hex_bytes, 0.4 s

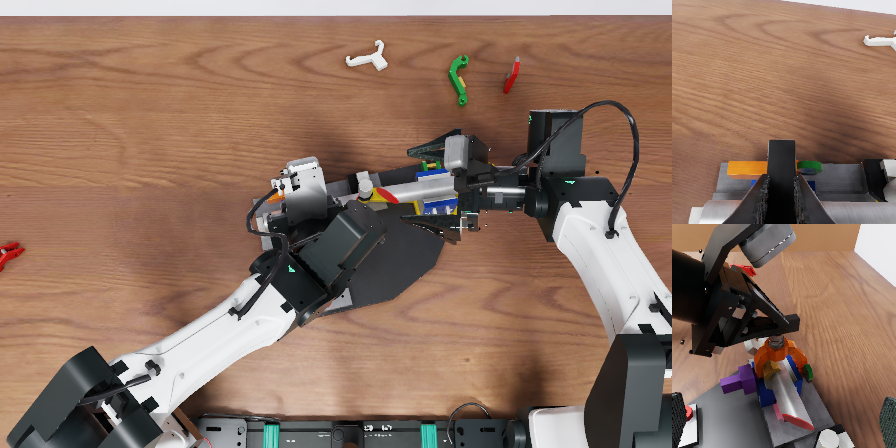R 105 692 289, -96 24 13, 13 -2 99, 94. L -51 753 302, -20 53 83, 97 1 23, 13. Camera 908, 0 95 32, 100 0 0

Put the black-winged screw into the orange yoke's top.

8048007FF7EB8008010018057FD7FD800800800FFF
